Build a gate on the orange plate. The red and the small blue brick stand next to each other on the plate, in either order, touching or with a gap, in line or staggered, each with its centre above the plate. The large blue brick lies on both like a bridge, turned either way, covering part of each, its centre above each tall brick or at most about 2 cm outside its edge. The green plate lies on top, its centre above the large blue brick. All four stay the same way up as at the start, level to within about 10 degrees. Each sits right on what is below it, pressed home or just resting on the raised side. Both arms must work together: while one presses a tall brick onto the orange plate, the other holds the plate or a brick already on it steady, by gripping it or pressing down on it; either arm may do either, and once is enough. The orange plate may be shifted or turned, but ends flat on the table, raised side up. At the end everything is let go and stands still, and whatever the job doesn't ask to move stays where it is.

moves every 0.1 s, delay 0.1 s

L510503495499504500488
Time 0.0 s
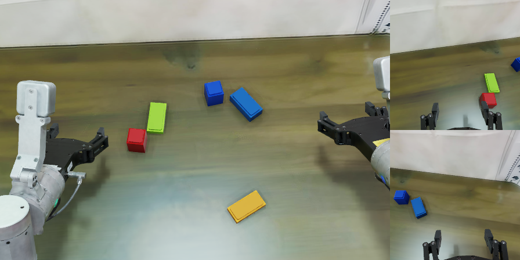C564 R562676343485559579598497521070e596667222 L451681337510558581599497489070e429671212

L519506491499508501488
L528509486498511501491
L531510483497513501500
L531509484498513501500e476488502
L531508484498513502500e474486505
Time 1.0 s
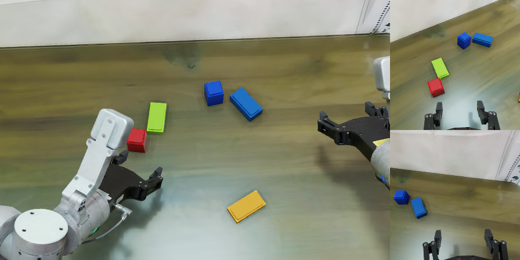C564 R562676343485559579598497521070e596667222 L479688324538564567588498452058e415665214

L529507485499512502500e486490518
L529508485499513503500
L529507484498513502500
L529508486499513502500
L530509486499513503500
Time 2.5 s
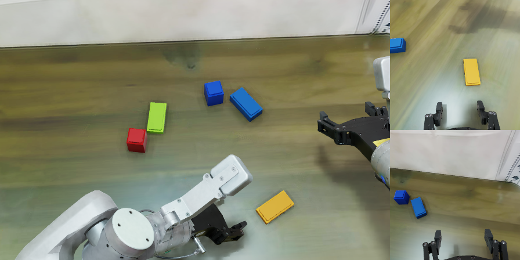C564 R562676343485559579598497521070e596667222 L515701309560570539555500416058e414661236

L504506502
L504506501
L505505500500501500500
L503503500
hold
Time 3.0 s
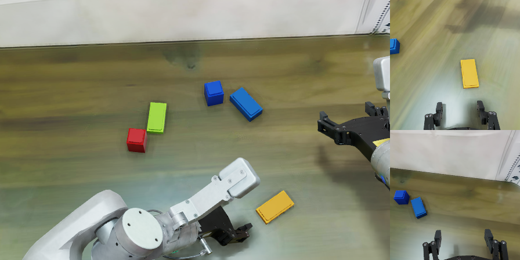C564 R562676343485559579598497521070e596667222 L517704309560571538553500415058e415661238

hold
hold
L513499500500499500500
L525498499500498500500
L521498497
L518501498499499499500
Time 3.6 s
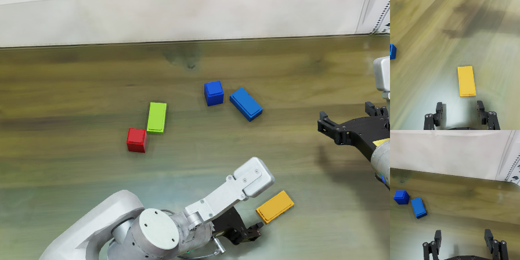C564 R562676343485559579598497521070e596667222 L523703309559570539554501416058e419663239

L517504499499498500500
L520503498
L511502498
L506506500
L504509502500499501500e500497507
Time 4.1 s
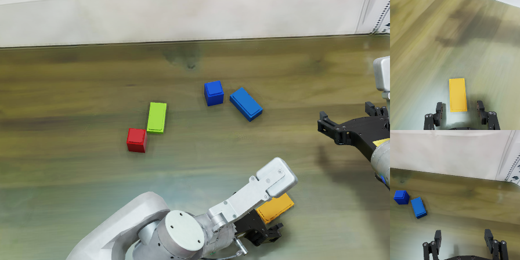C564 R562676343485559579598497521070e596667222 L530704309559570539556499417058e426666241

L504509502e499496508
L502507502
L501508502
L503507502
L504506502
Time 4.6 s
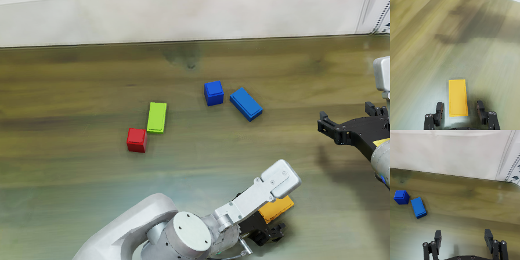C564 R562676343485559579598497521070e596667222 L532708310558571540556500417058e427666243

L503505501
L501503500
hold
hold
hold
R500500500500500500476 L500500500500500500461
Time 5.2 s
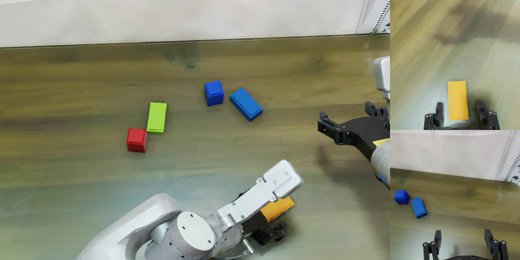C564 R562676343485559579598497521070e596667222 L533710310558571540556500417058e428666243

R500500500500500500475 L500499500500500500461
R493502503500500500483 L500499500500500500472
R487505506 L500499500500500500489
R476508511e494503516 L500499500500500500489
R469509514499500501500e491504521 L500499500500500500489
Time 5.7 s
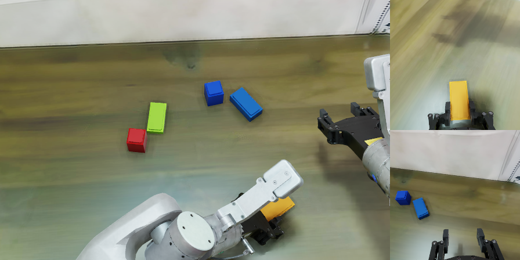C564 R559678344485559579598497521046e594668224 L533710311558571540556500417030e427666244

R477505509
R477503510 L491495502500503499490
R473506512499499500500 L481492504500505499490e475482512
R477505509 L482494507501503501490e479484511
R483502508 L477496507501505501490
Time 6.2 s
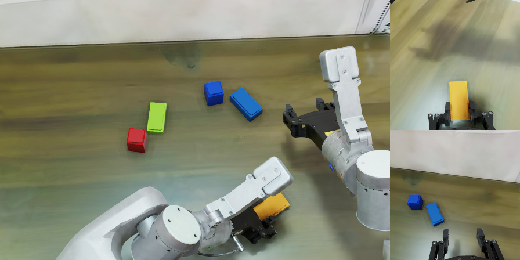C564 R546681348484561578598498522046e589669231 L529708311561570537553499415030e422662245

R481504509 L470497505500509500490
R475505509e493500516 L459498512501509501490
R484502506e500498513 L472499510502505502490
R486502507 L472501510502505502490
R482504509499500500500 L469500506500509500490
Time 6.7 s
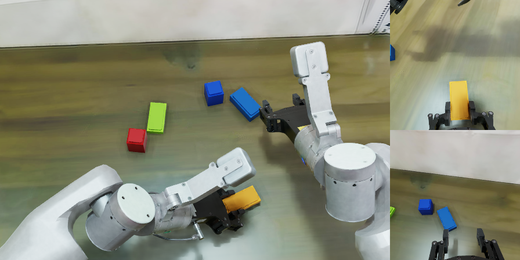C564 R537683352484561578598498522046e585670236 L517706313565570529541499409030e410652248

R476505509 L458501513501508501490
R484501507e497498512 L472501511501504502490
R484502507e500497513 L473502509501505502490
R483504509 L469501507500509500490
R478506510499499500500 L458502512500508501490
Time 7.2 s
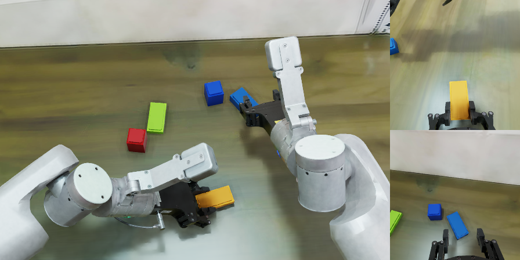C564 R528686355484562577598499522046e581669242 L503706314569570519527499404030e403644248

R485503507 L472502510501504502490
R486503508 L473502509501505501490
R483507509e498496515 L469502506500509500490
R478508510e497495519 L458503512501508502490
R488504508 L473502509501504501490
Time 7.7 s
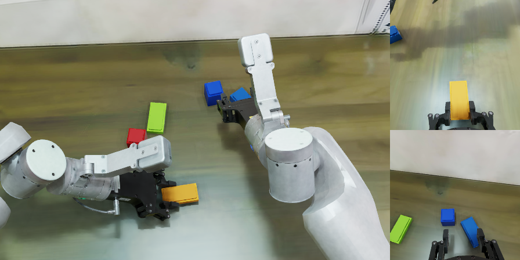C564 R519689358483562576597499522046e577668247 L488706317571570509513499401030e399638249

R489505509500500500500 L475503508500504501490
R488509510 L474503506500507500490
R487509509e498495514 L472503509501506501490
R490506507499499500500e501495513 L478503507500505501490
R494504507 L483502505500504500490
